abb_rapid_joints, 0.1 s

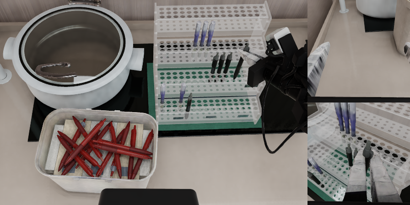R joints 3 104 -75 -19 30 -9, 505 -223 248, 80 55 -26, 57 -82 0, 9. L joints 2 1 -1 -1 -1 2, 130 333 154, 99 3 -10, 2 -100 -6, 101. Camera -1 -4 854, 52 -1 -86, 0 -100 2
T_ROB_R: MoveAbsJ [2.7,104.0,-75.1,-19.2,30.2,-9.3], vmax, fine, tool0;
T_ROB_R: g_MoveTo 8.9;
T_ROB_L: MoveAbsJ [2.0,1.0,-0.8,-0.8,-1.2,2.3], vmax, fine, tool0;
T_ROB_L: g_MoveTo 101.0;

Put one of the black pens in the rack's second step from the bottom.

T_ROB_R: MoveAbsJ [2.8,104.4,-73.0,-21.6,30.0,-9.3], vmax, fine, tool0;
T_ROB_R: g_MoveTo 0.0;
